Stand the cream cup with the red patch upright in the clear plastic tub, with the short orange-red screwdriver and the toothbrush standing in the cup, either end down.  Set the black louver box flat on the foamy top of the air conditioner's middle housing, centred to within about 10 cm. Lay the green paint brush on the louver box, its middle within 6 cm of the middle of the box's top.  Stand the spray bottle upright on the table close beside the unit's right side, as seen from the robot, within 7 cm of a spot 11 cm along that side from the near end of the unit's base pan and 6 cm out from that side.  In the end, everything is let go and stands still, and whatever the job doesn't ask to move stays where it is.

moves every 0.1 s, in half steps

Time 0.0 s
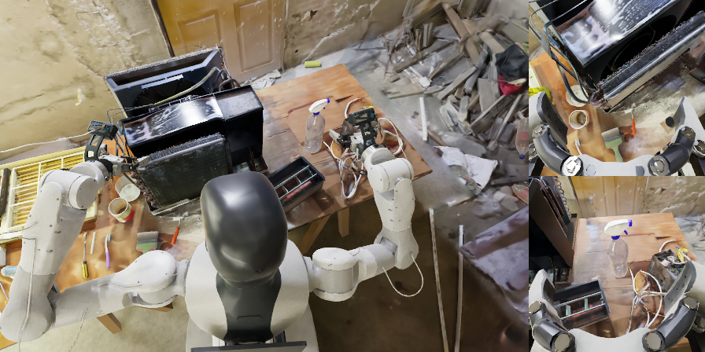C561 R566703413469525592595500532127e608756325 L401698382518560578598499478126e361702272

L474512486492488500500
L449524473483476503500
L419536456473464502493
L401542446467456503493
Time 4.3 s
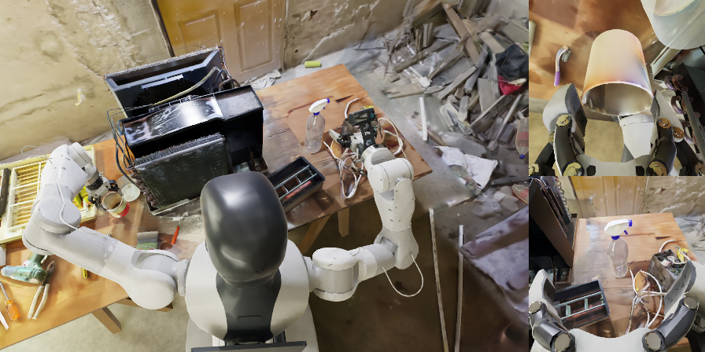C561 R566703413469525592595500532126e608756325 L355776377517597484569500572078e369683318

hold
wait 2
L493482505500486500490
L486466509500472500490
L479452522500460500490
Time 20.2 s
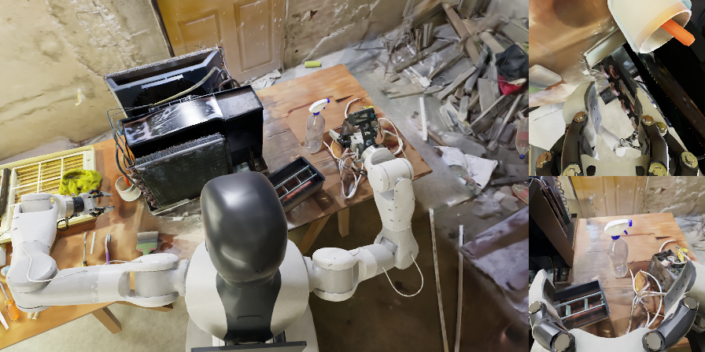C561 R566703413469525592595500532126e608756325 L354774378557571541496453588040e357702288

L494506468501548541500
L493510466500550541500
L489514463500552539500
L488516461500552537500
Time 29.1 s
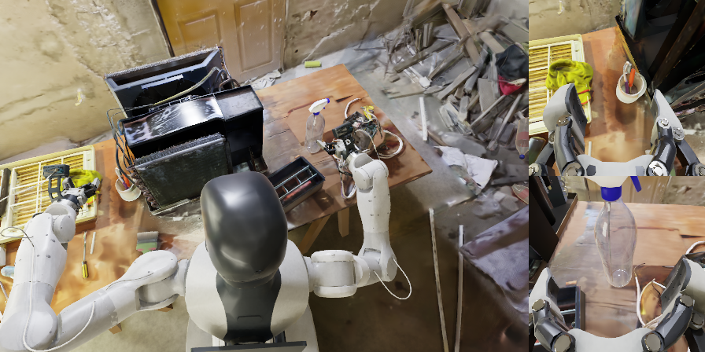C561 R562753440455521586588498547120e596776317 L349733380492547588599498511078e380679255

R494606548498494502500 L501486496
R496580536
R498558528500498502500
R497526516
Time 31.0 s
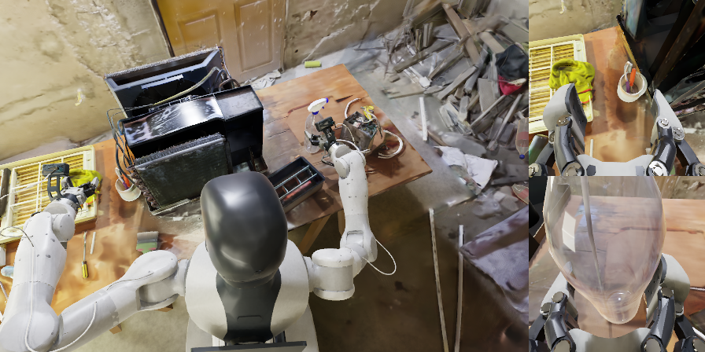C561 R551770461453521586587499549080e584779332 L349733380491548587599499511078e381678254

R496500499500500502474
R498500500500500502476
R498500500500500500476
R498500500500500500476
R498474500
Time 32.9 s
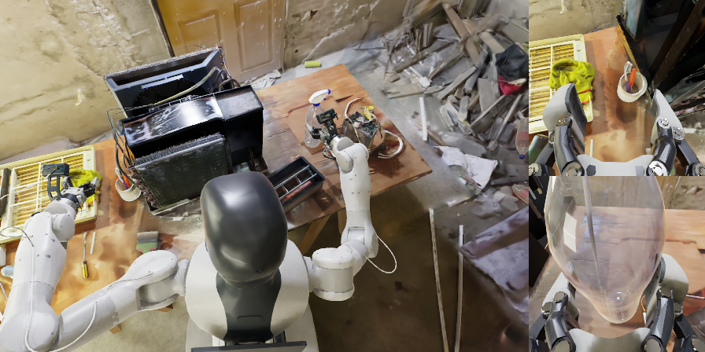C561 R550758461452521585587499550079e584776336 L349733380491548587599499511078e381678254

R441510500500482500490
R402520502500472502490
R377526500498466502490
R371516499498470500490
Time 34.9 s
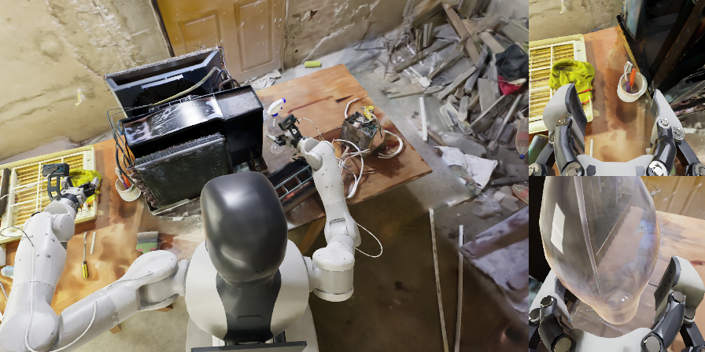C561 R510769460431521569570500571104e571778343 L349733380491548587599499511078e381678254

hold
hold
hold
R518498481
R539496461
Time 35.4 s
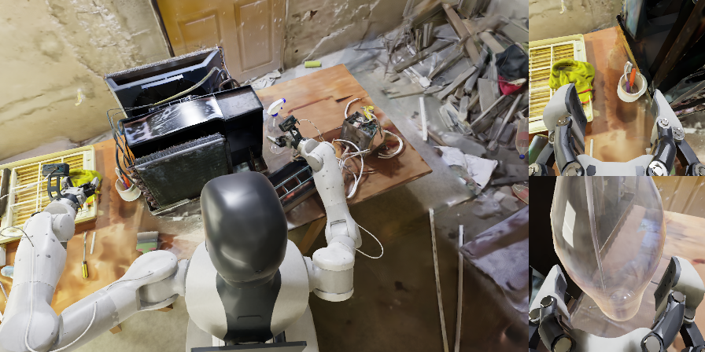C561 R511769457430521568570500572104e573778341 L349733380491548587599499511078e381678254

R560496449
R565496442498500498500
R574496432486500487475
R579494427476502477475
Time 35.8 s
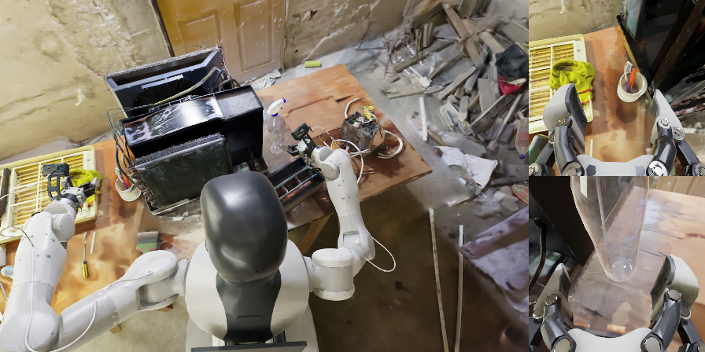C561 R525769444431531566570502572089e584778332 L349733380491548587599499511078e381678254

R586490420470504469460
R592496413465504464463
R588506425474508470465
R577512437485512476481
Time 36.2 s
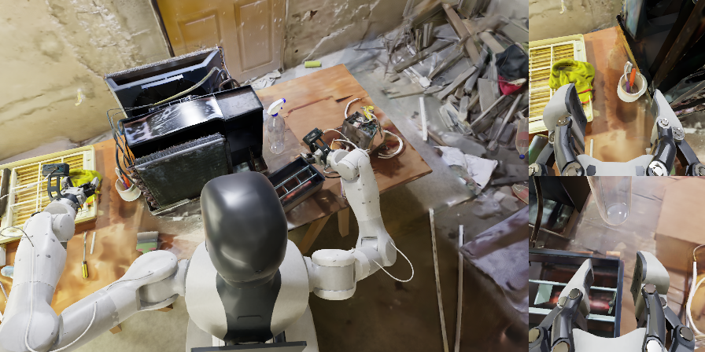C561 R542770428444558559574502568040e598771326 L349733380491548587599499511078e381678254

R556522448491512484492e553468444
R541518462496510491500e546468448
R523514478497504495500
R509504494
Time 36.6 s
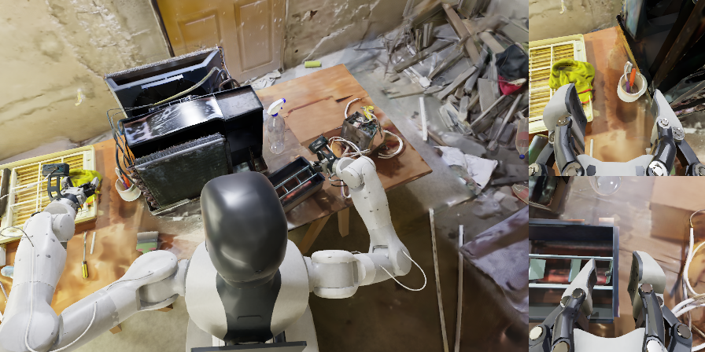C561 R549774422451564560577500564036e605766317 L349733380491548587599499511078e381678254

hold
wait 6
R500520500
R500540500
R500556498498502498500
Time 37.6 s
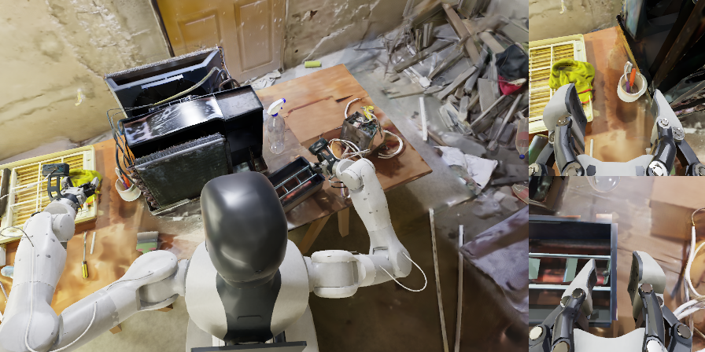C561 R550778422451563561577499563036e605767316 L349733380491548587599499511078e381678254

R498558500
R495554497
R497552497
R497532497498500502464
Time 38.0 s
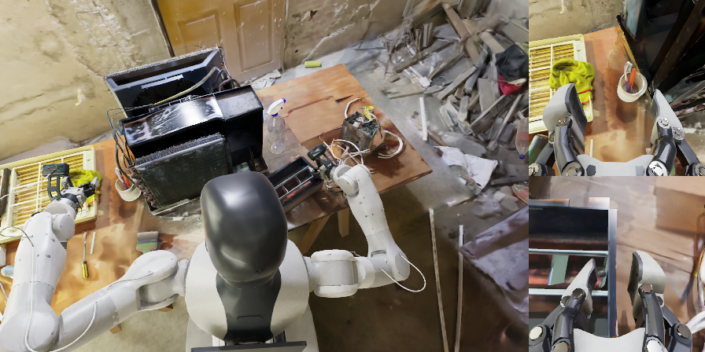C561 R549787422452563561578499563029e604769313 L349733380491548587599499511078e381678254

R497514497498500502464
R498502500500500500477
hold
hold
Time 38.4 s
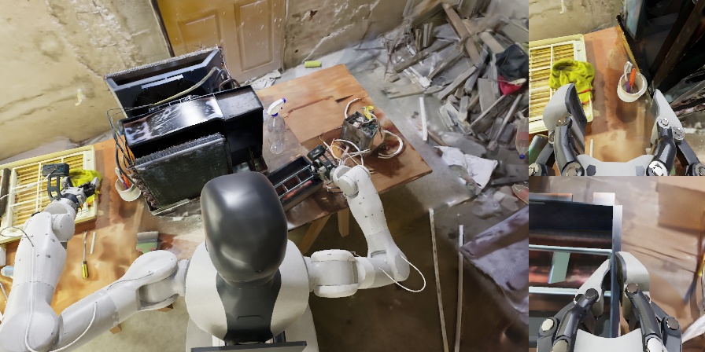C561 R549788422452564560578499563003e603770313 L349733380491548587599499511078e381678254

hold
R498484500
R498464500
R498442500
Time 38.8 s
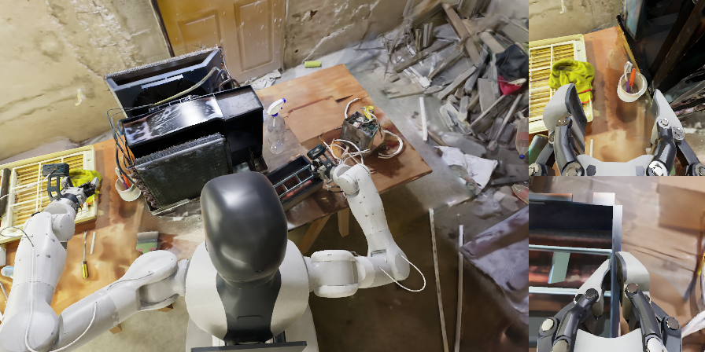C561 R549785421452565559578500563003e604769314 L349733380491548587599499511078e381678254

R502430502
R501436504
R501446504
R500468502
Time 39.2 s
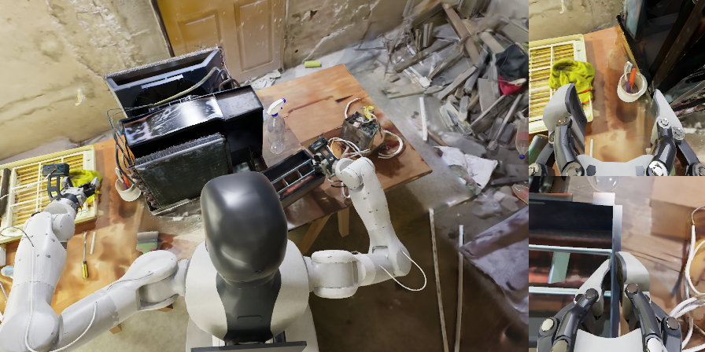C561 R549774422452564560578500563003e605766317 L349733380491548587599499511078e381678254

R500486502
R500494500e506490499
R500494500e506490499
R500494502
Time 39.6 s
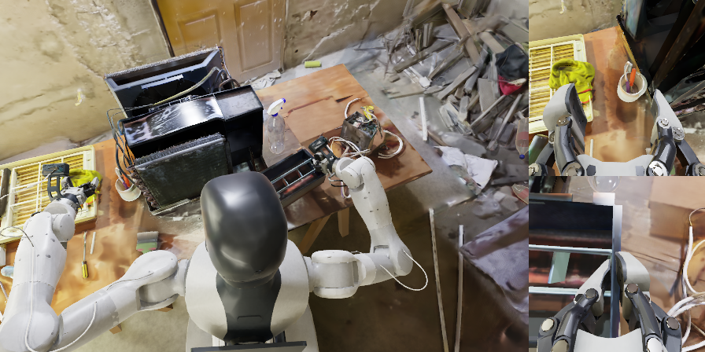C561 R549774422452564560578499563003e605765317 L349733380491548587599499511078e381678254

R500496502
hold
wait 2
R485476495500496500497
R470452487500490500497
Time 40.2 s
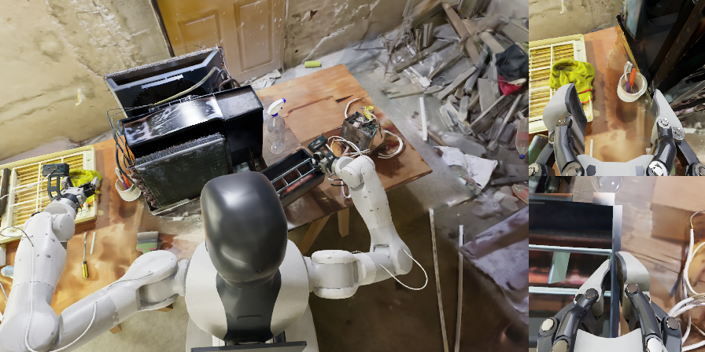C561 R547771421451564559576500565003e605764319 L349733380491548587599499511078e381678254

R451420481502484500497
R439404479502482500497e506456550
R431390477504480501497e502446560
R436390476503480497497
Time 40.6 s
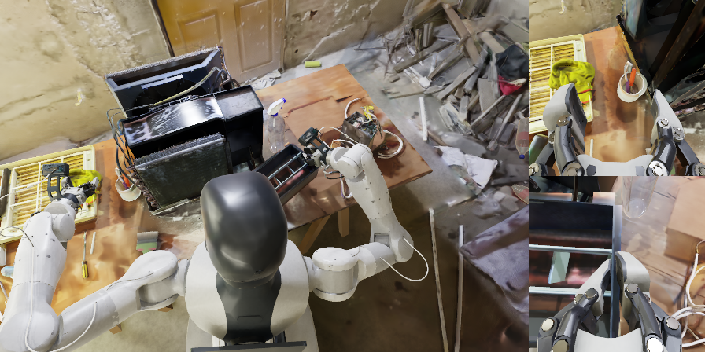C561 R537755416444564552568500573003e605758328 L349733380491548587599499511078e381678254

R429386479504480499497
R424384482504480501497e471444580
R424386482502482500497e479420571
R428390485502486498497
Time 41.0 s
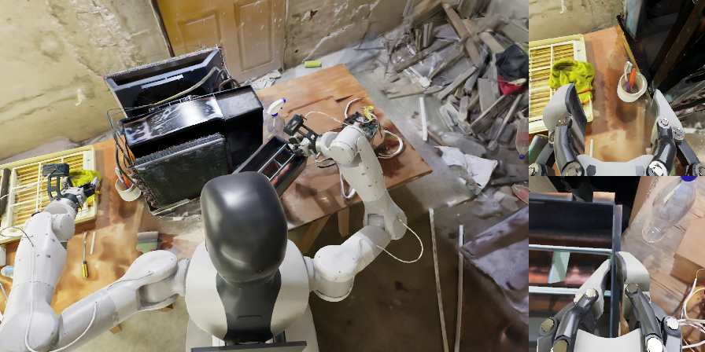C561 R520730411436564543556500583003e599745345 L349733380491548587599499511078e381678254

R423392488502488498497
R420392489502490498497e469396551
R420396493
R419396497
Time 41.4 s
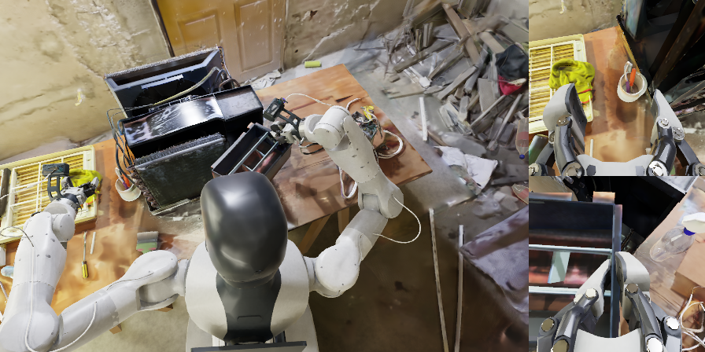C561 R503709409434564540552500586003e590726356 L349733380491548587599499511078e381678254

R411404504502504500497
R408406511502510500497
R400420528500524498497e419392517
R398430540500536498497e409388505
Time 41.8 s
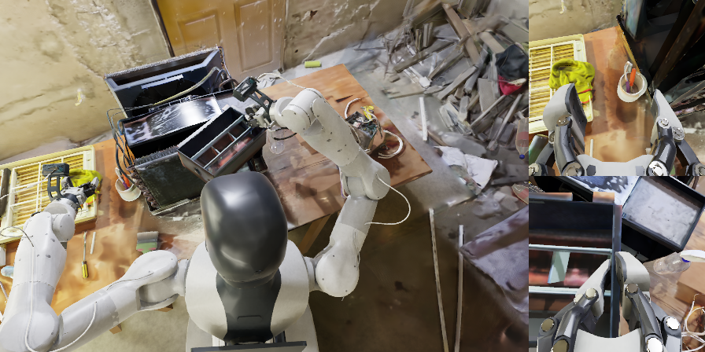C561 R483691412439564548562500579003e573706362 L349733380491548587599499511078e381678254

R406458560503552497497
R409478571502562498497
R411492573500564498497
R415492574500564498497e337426459
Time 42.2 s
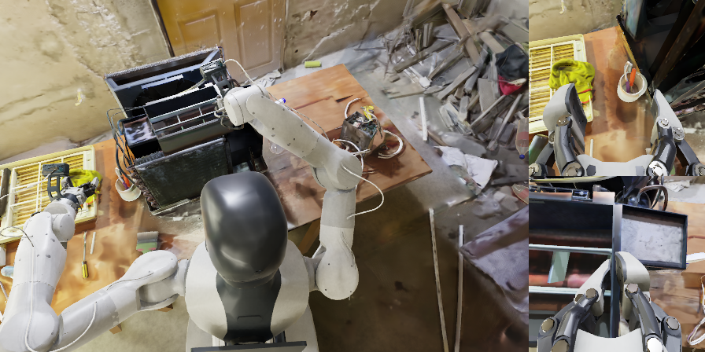C561 R466687425462564567587500550003e551691361 L349733380491548587599499511078e381678254

R434498562500554498497e349448450
R456502554503546497497
R476520536502528500497
R490534516502514500497
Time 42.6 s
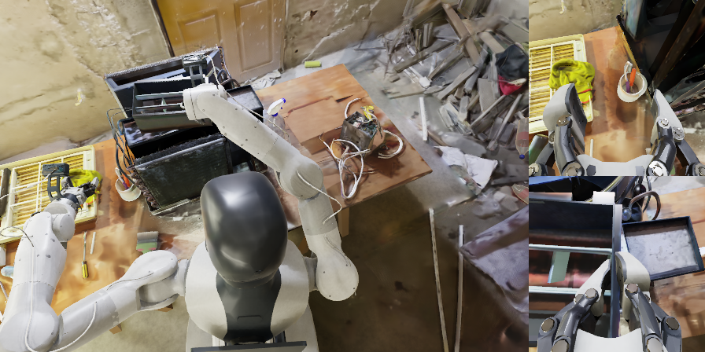C561 R453689434484564576598499521003e525686353 L349733380491548587599499511078e381678254

R504538511
R503540507
R505524505500500500525e517498506
R503510503500500500525e509492498
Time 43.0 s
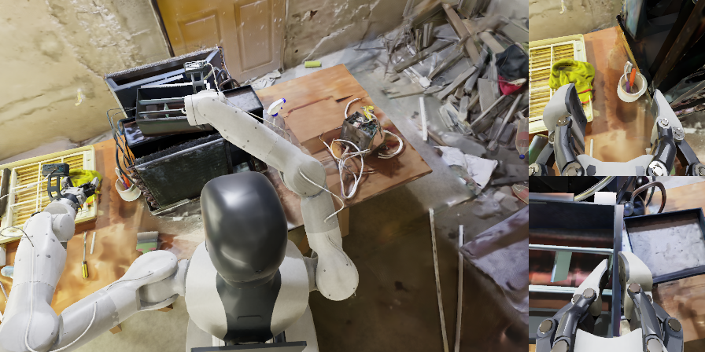C561 R453696435484564575598500520016e527687355 L349733380491548587599499511078e381678254

R509496506503502497518
R505500503
R504502501
hold
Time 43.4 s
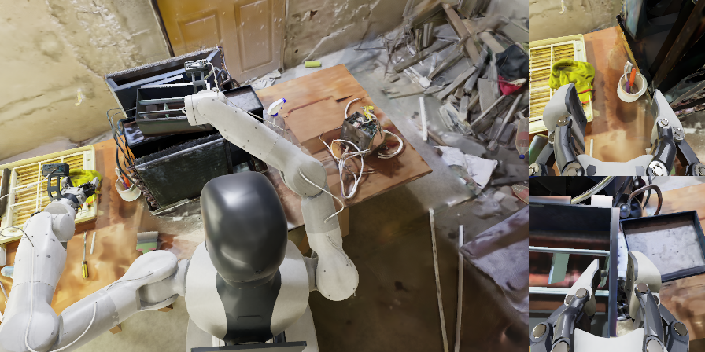C561 R453695435485563576598499520027e527687354 L349733380491548587599499511078e381678254

hold
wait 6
R500476500 L513518486497502493505
R502450500 L528536475494502489505
R524434501503494505512 L543560460489500483509
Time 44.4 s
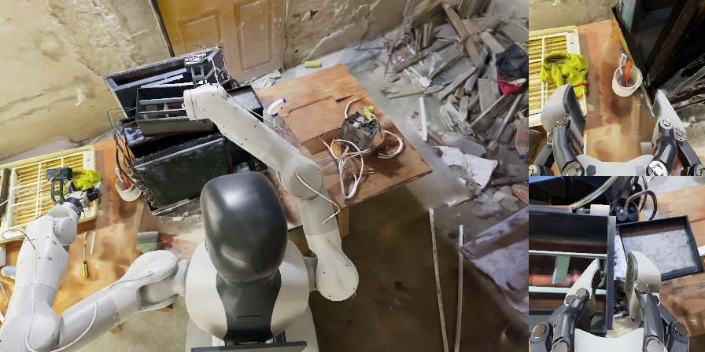C561 R455690436485563576598498521029e528685353 L353738376494551586599494510084e383678253

R549432500507490508512 L556574450488500481507
R589454505510482508529 L563586444481502482510
R606478500513474507523 L565592442477502483507
R619496499515474505528e679526514 L563596442470502487509
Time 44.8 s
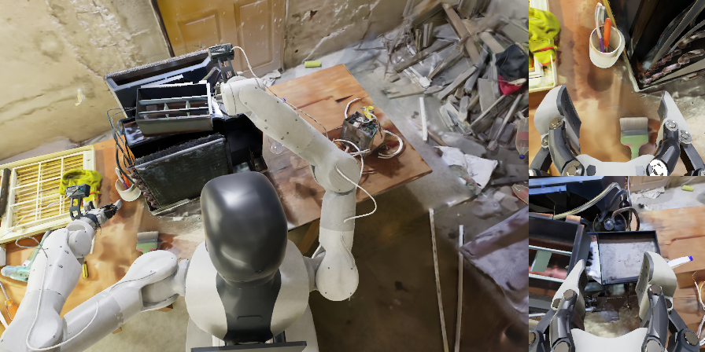C561 R474681437472556578594501533061e552685356 L365755365502563578598484511095e385676252

R616500492517476506517e664538496 L561600443463502490506
R611504489518484502515 L560600447458504497506
R599506484516488499507 L560602449453506502500e469496540
R571506482515492497500 L559596455450508506500e454506554
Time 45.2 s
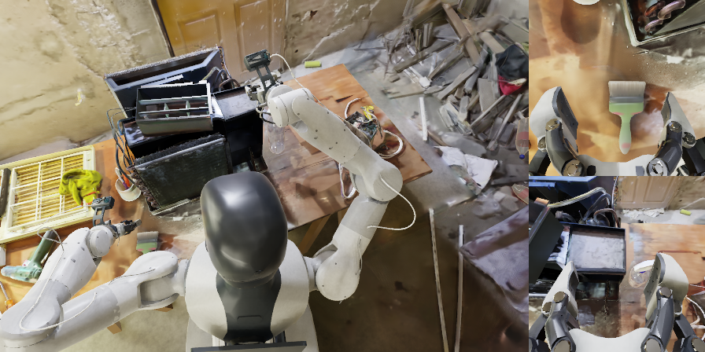C561 R496681435463546581590497543079e579693354 L375776354502584553598488515102e382674259

R556504487511496498500 L553590462449510510500
R522504490506496499500 L542570474459510510500
R507500497 L534552485468508507500
R497500497 L518526494483504505500
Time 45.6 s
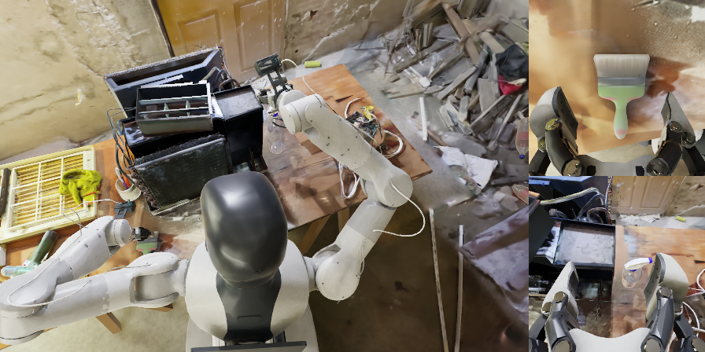C561 R501682434462543582589495544079e586696351 L383789348498596528599498513102e372677271

L508506502
hold
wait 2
L502522492
L503542484502502500500
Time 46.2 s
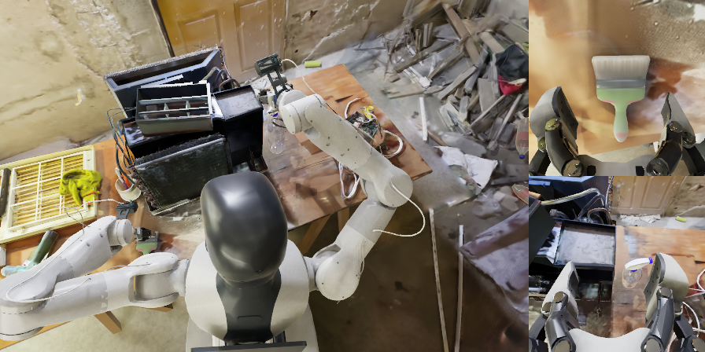C561 R501682434461543582589495545079e586696351 L383792348497596529599499511102e371678273

L507554475
L508556471
L508554473498502498500
L507550475
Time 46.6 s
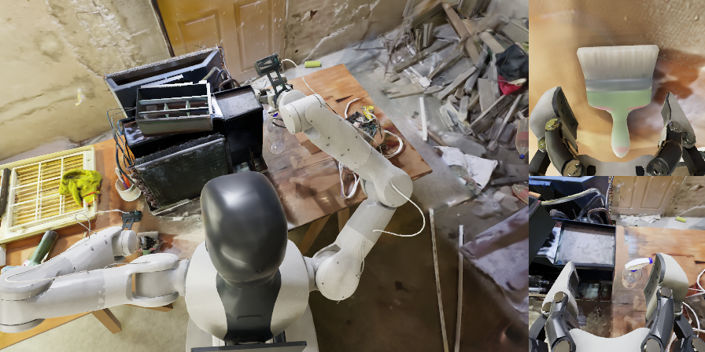C561 R501682434461542582589495545079e586696351 L384803344498596529600499510102e367681276

L503530484498500500460
L502512492498500500460
L500502500500500500465
L500500500500500500475
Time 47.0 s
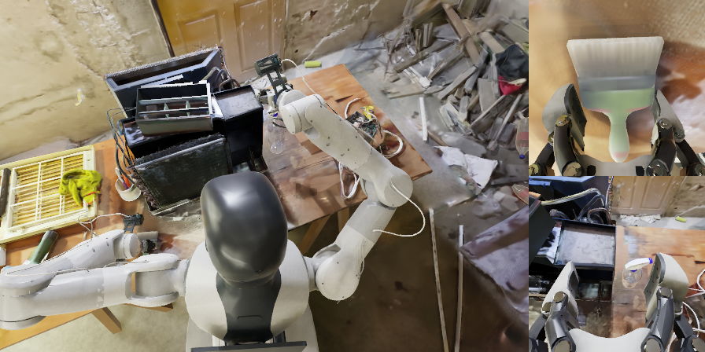C561 R501682434461542582589495545079e586696351 L384805342498596528600499510080e366683278

L500500500500500500475
L500500500500500500475
L496484507
L491466512
L483448521
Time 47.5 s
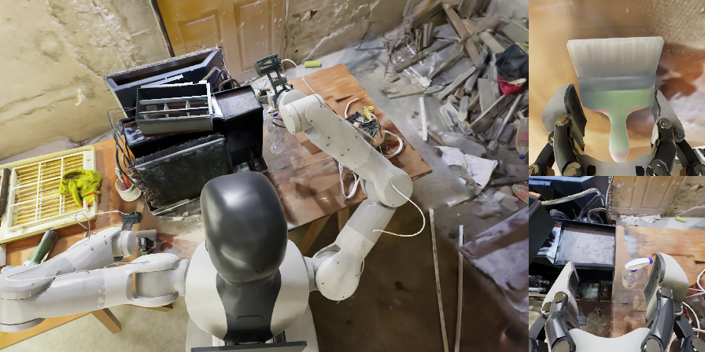C561 R501682434461542582589495545079e586696351 L383801343499596527600498510080e368680276

L482442525
L483448523
L485458521
L491476512
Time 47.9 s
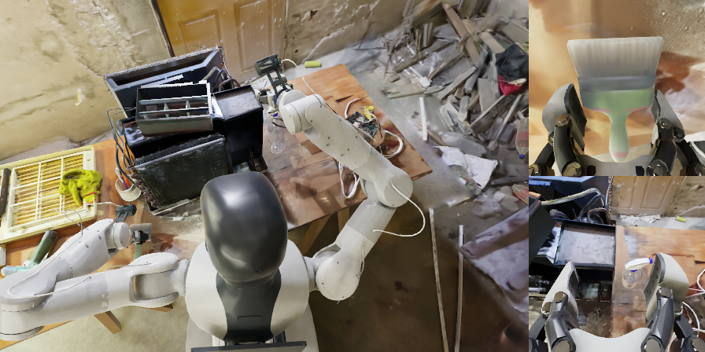C561 R501682434461542582589495545079e586696351 L381792347499596528600499510080e372677272

L494490507
hold
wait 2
L502470502503498497490
L503442505506496493490
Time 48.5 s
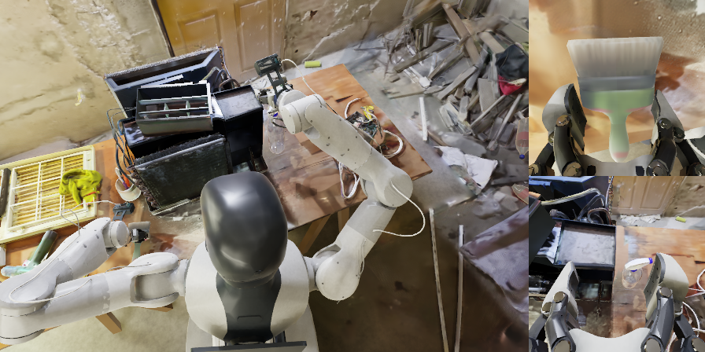C561 R501682434461542582589495545079e586696351 L381790347500596528599497510080e373676270

L502408509512496492490
L506386509515494489490
L505372513517492489490
L505366517517494489490
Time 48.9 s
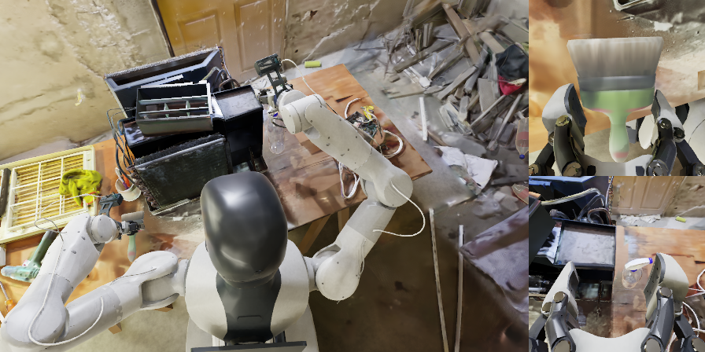C561 R501682434461542582589495545079e586696351 L383765348509593537598485515080e387671256

L502364521516494491490
L501366523516494491490
L506366528516494491490e517520467
L508366530516494493490e507518479
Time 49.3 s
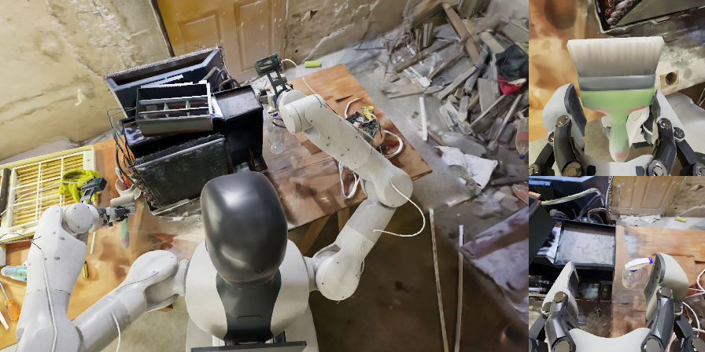C561 R501682434461542582589495545079e586696351 L385738353515588546595475518080e394672248

L512368537516496493490
L514372540514496493490
L519376547513496495490
L523378554511498498490
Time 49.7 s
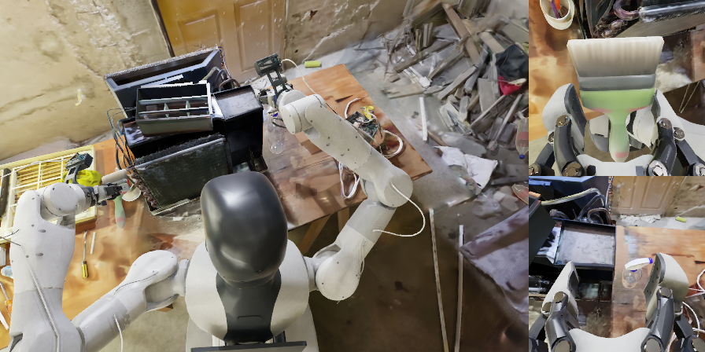C561 R501682434461542582589495545079e586696351 L389712361518582554593468519080e394670250

L529386564508500500490
L534392573508500500490
L539408584503500503490
L543418595503502507490
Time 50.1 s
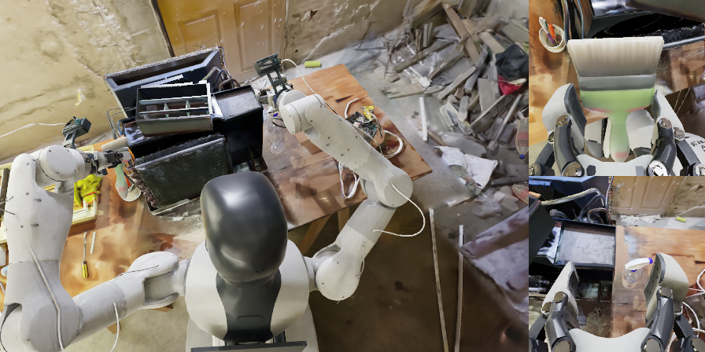C561 R501682434461542582589495545079e586696351 L396691376517580558593467518080e395661264

L549440605498504512490e514444607
L550454611495506515490
L555470618494508517490
L556480622492508517490
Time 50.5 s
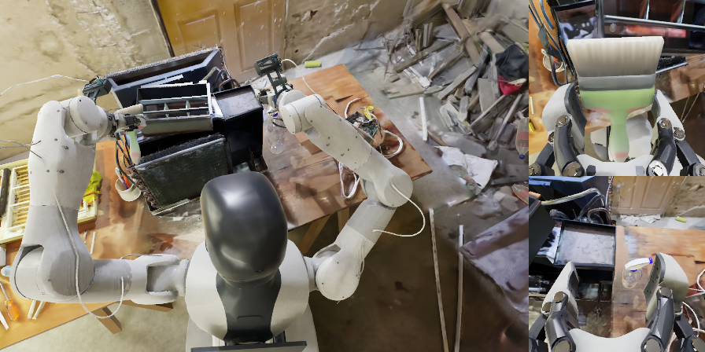C561 R501682434461542582589495545079e586696351 L406682399511583555596478515080e401651287

L556486622492508519490
L553486624492506519490
L552488619492506519490
L551488617494506517490
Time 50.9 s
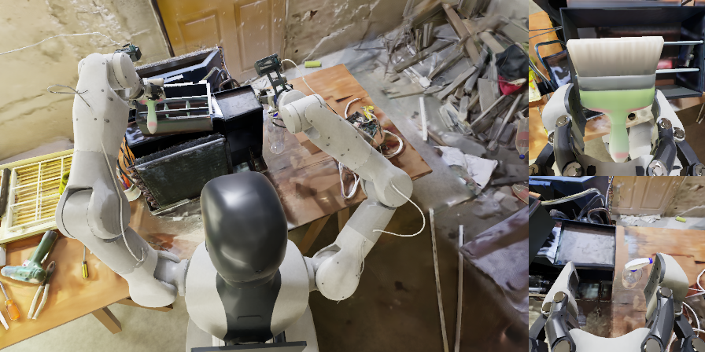C561 R501682434461542582589495545079e586696351 L417678422502587550599492511080e414650315

L541500597495506513490
L531512576496504509490
L516526548499502506490
L508534528
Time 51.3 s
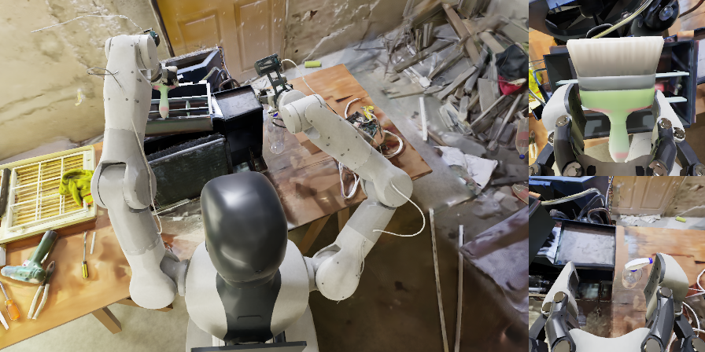C561 R501682434461542582589495545079e586696351 L423681436498588548600498508080e421657332

L502538511
L499542506
L498542502
L498542502
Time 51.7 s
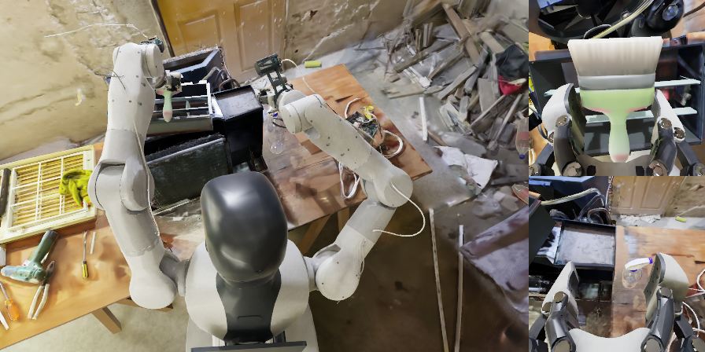C561 R501682434461542582589495545079e586696351 L423689437498587548600498508080e420656331

L498526500498500502518
L497512497498500502518
L496502499500498500515
hold
